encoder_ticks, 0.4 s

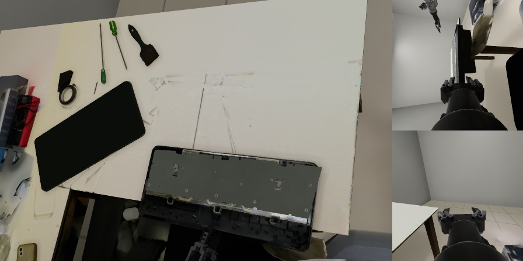R joints -75 78 29 116 12 -25 -7, 542 -201 133, 96 16 -23, 16 -99 0, 90. L joints 133 -66 -48 -95 76 -21 -54, 143 366 10, 94 -26 -21, -21 2 -98, 47. Camera 129 -18 884, 25 45 -85, 10 -89 -45
1193,2933,2381,3371,2184,1768,1965,90,3565,1296,1505,969,2912,1807,1432,47

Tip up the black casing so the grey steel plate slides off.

1193,2933,2381,3371,2184,1768,1965,90,3567,1305,1511,967,2902,1816,1431,0
